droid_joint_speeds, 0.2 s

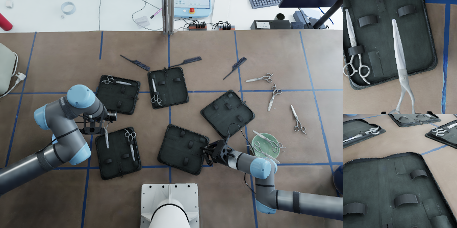R joints 8 -83 91 -11 75 22, 279 -165 18, 36 62 -69, 86 -51 -1, 0. L joints -37 -107 -111 -90 -114 117, 409 295 115, 0 3 -100, -1 100 3, 56. Camera 149 1 1041, 29 -1 -96, -3 -100 1

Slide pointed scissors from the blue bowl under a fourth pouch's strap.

[0.00, 0.00, 0.00, 0.00, 0.00, 0.00, 1.00, 0.00, 0.00, 0.00, 0.00, 0.00, 0.00, 0.47]
